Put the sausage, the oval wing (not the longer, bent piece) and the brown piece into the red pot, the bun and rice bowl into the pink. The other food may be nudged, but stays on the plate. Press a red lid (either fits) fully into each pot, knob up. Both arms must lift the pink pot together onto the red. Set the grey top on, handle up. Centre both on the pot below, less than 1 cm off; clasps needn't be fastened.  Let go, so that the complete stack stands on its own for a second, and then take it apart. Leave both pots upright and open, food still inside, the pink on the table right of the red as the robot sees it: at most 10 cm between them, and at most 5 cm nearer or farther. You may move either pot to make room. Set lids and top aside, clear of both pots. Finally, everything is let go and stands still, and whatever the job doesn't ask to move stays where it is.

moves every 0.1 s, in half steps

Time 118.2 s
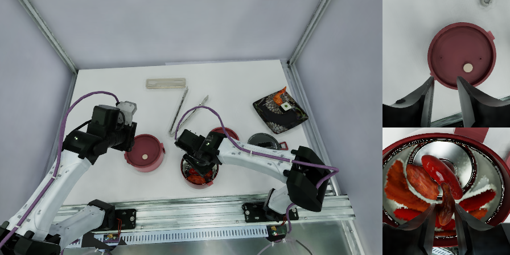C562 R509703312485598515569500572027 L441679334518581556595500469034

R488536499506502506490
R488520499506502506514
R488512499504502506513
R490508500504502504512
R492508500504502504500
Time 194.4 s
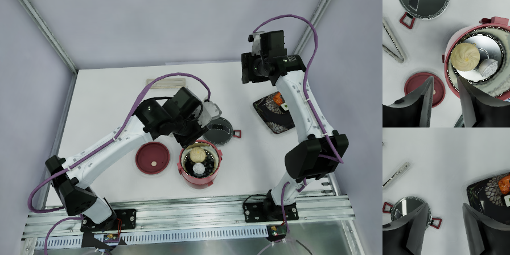C562 R553658389488572568599500516051 L499667330546585525547500412035

L500514498
L500508500
hold
hold
hold
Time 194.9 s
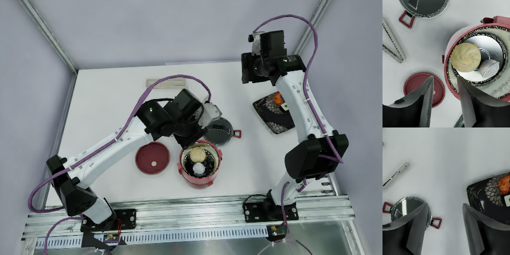C562 R553658389488572568599500516051 L499669330545585525548500412035

hold
L510518506500500496500
L519536513502500494500
L514552509500500496500
L506552502500500498500
L504536500
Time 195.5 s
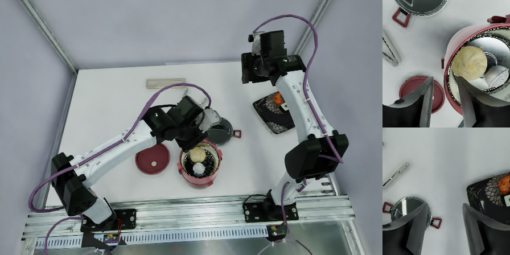C562 R553658389488572568599500516051 L499678330544587524548500412035

L504520500500500498500
L506498502
L508488502504500494500
L504490500
L502492500
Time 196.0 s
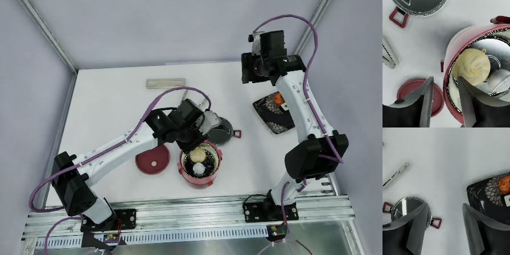C562 R553658389488572568599500516051 L499681330544586524548500412035

L500490500
L500488500
L500488500
L500488500
L500490500
L500490500
L500494500
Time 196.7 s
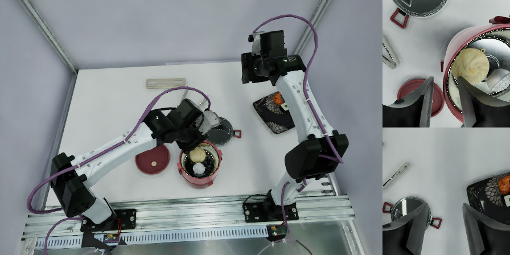C562 R553658389488572568599500516051 L499680330545586525548500412035

hold
hold
hold
L502500500498500500465
L502500500498500500465
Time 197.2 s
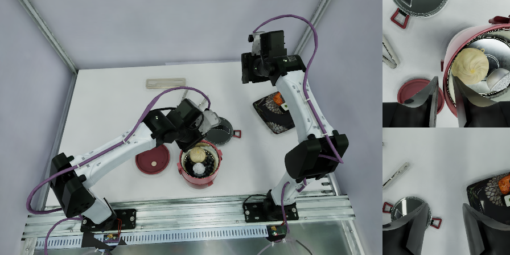C562 R553658389488572568599500516051 L499679330545586525548500412015

L502500500500500500478
L502500500498500500493
L502500500498500500493
L502500500498500500492
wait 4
L489482489494500508492
L475462479489498513492
L487430485492494510492
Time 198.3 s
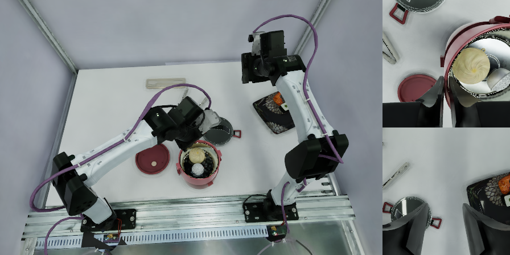C562 R553658389488572568599500516051 L498677329542588522549499413009

L504404494498488504492
L556402509504484494492
L597414517511482489492
L624444510511480485492
L630464502511478483492
